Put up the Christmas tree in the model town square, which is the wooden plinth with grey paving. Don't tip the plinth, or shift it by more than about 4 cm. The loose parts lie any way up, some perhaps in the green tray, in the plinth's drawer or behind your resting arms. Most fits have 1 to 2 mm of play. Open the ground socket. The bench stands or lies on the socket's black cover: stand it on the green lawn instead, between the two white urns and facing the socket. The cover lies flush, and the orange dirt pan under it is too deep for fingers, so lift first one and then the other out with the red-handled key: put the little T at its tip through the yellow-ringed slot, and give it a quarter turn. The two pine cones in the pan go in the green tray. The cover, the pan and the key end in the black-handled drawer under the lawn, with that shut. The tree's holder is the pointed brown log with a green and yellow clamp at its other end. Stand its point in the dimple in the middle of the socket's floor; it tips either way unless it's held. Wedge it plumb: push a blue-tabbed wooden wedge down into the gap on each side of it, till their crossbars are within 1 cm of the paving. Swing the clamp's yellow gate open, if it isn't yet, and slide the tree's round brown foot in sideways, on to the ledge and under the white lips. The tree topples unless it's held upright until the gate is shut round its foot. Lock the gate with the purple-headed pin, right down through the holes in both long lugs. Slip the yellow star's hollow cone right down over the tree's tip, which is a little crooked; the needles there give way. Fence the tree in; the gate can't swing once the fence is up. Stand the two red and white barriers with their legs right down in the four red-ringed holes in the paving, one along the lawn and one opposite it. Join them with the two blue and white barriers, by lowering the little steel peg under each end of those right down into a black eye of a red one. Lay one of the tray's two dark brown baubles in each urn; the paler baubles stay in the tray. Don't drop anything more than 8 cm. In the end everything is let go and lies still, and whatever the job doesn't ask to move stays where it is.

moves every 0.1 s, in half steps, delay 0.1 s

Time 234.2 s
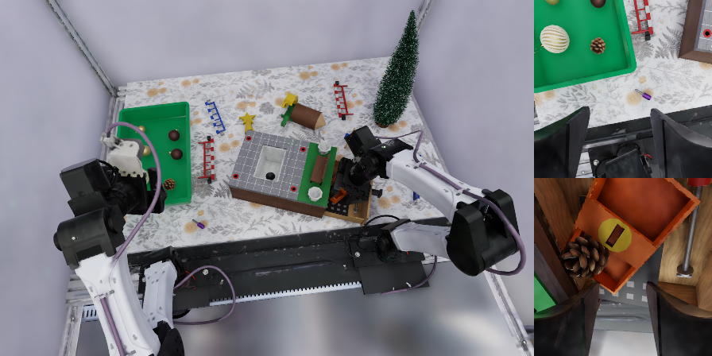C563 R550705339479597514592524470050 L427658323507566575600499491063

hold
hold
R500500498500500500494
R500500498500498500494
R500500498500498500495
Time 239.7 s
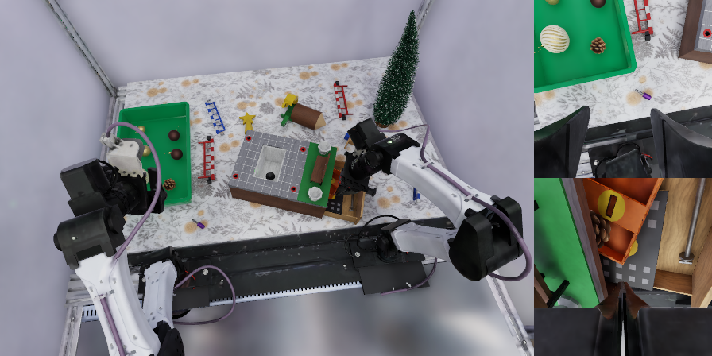C563 R546697341473595518591531473000 L427658323507566575600499491063

R495534505
R498542500
R500544498
R498544496498500498500
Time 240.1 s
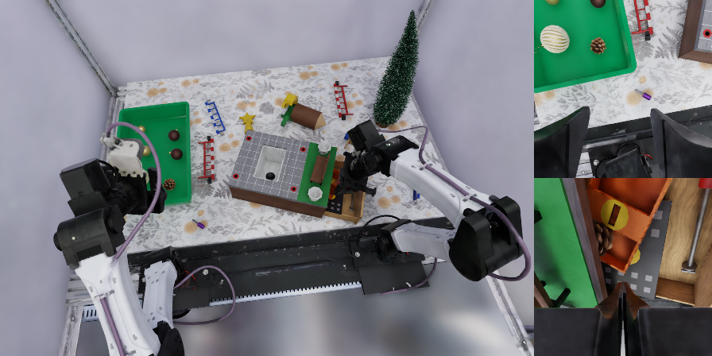C563 R546700341472594519591532473000 L427658323507566575600499491063

R501536492496500498500
R503530488494500497500
R501524490492500497500
R501522490494500497500
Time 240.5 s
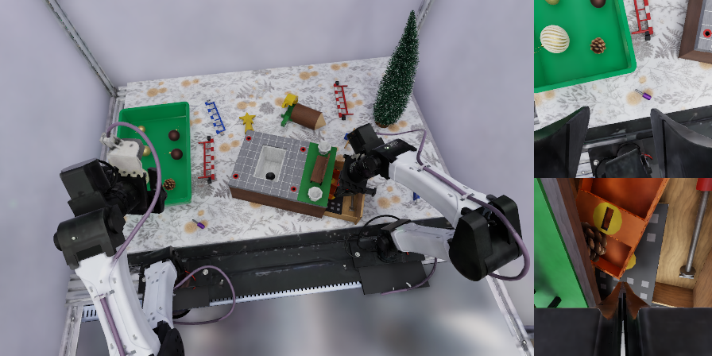C563 R547702341473594519591532473000 L427658323507566575600499491063

R501522490494500497500
R501520490
R501520492
R501520492
R501518492
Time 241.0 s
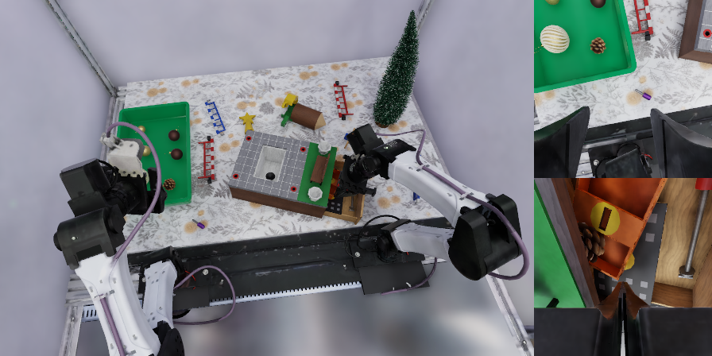C563 R547703341473595518591531473000 L427658323507566575600499491063

R498514496
R498506500
hold
hold
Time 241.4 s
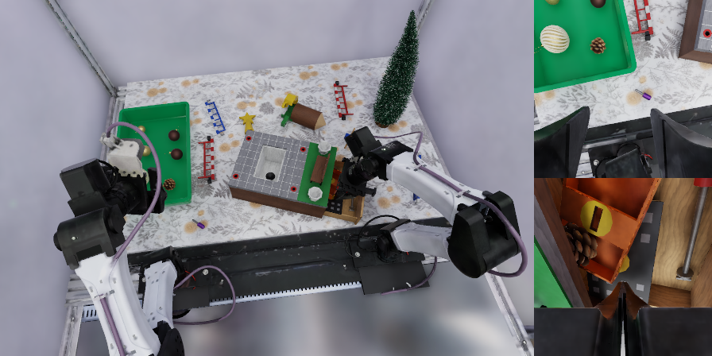C563 R547705340474595517591530473000 L427658323507566575600499491063

hold
hold
hold
R522498499491496491500
R542494501482492482500
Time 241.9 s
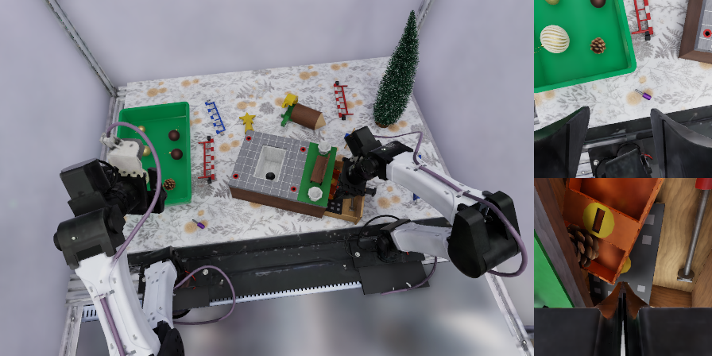C563 R547705340474595517591530473000 L427658323507566575600499491063

R556492507477488473500
R561482515477486471500
R565482514481486470500
R572488506482488466500
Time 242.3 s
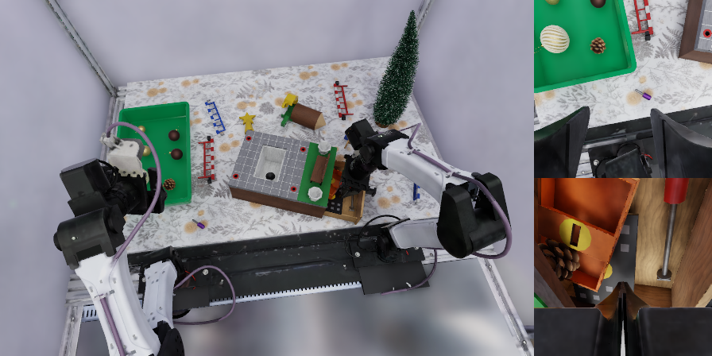C563 R553705343485599505595516474000 L427658323507566575600499491063

R568492504486490468500
R560492505487492470500
R550490506494494481500
R542486505497494490500
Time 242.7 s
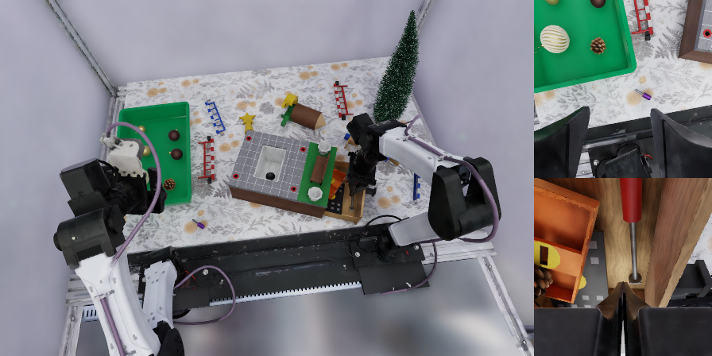C563 R561706344498600499597502476000 L427658323507566575600499491063

R540484499498496496500
R539484495
R539484491
R538484486
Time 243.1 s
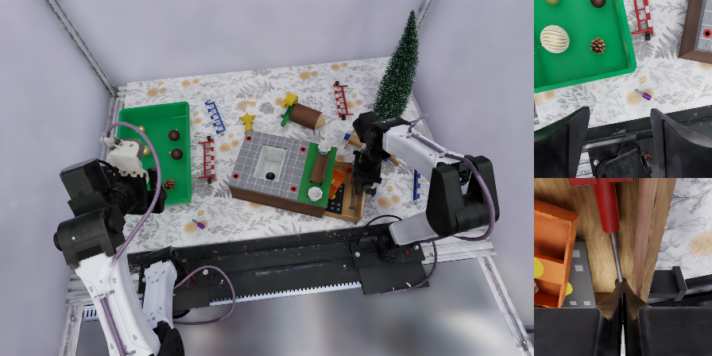C563 R565706345499600499597501475000 L427658323507566575600499491063

R540486483498494498500
R543488477496496496500
R543492473495496495500
R543492473495496495500
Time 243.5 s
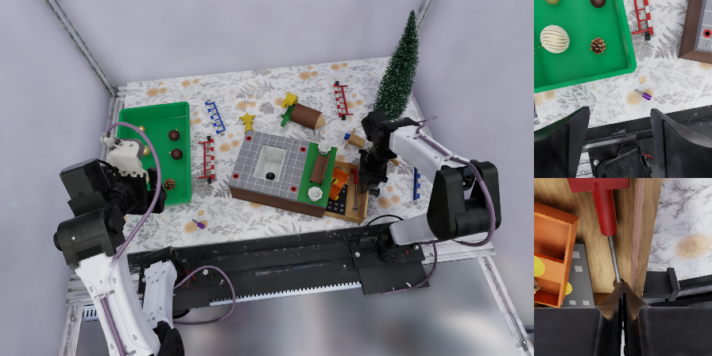C563 R569706345498600501597502476000 L427658323507566575600499491063

R541492473495496495500
R541492475495498495500
R517484478495498495500
R492474481495498495500
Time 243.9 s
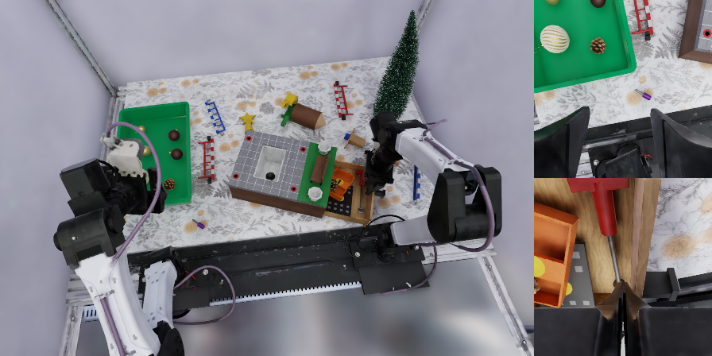C563 R572706344498600502597502475000 L427658323507566575600499491063

R478460481493498495500
R472446483494500497500
R470434496
R470434502502504500500
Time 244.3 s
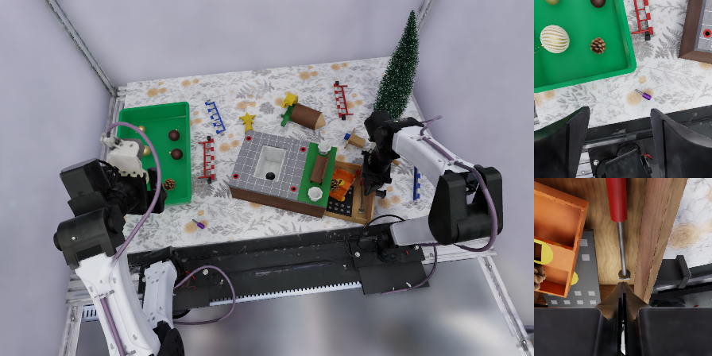C563 R568702343499600500597500478000 L427658323507566575600499491063

R480448498
R491464493
R499478488
R501480490
